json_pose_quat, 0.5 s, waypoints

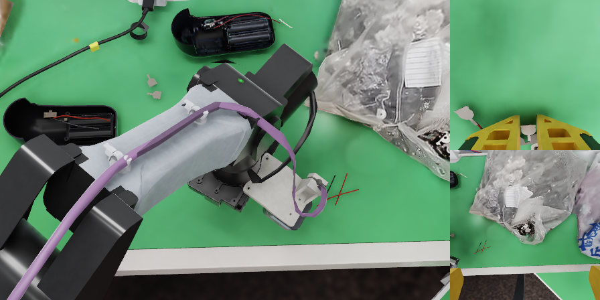R 277 -277 307, 46 -1 -89, -2 -100 0, 93. L 268 -6 12, 0 0 -100, -84 54 0, 8. Camera 18 1 856, 33 0 -94, -3 -100 -1
{"right": {"position": [0.277, -0.277, 0.307], "rotation": [0.000, 0.971, -0.012, 0.238], "gripper": 0.093}, "left": {"position": [0.268, -0.006, 0.012], "rotation": [0.003, -0.478, 0.878, 0.001], "gripper": 0.008}}

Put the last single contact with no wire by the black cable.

{"right": {"position": [0.277, -0.277, 0.308]}, "left": {"position": [0.283, 0.009, 0.069], "rotation": [0.003, -0.478, 0.878, 0.007], "gripper": 0.000}}
